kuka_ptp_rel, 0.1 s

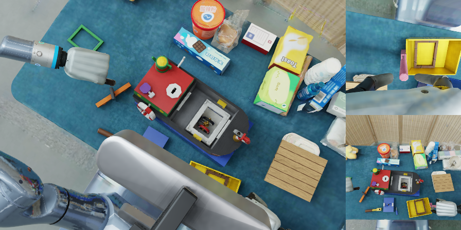R joints 57 -51 -28 -87 -136 83 -12, 240 -224 182, 3 1 -100, -24 97 0, 37, tips -15 99 120, -28 132 136, -31 81 85, -49 78 81, -63 79 64. L joints -22 -37 -28 -81 156 70 -35, 301 332 240, -17 -6 -98, 33 -94 0, 34, tips 18 96 121, 36 127 135, 29 80 71, 47 78 67, 63 84 55. Camera 216 14 1083, 14 10 -99, 58 -82 0

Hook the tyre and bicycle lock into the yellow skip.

R: PTP_REL {A1 -0.23, A2 -0.57, A3 0.11, A4 0.37, A5 0.10, A6 -0.14, A7 -0.20}
R: GRIP(34.1)
L: GRIP(41.2)
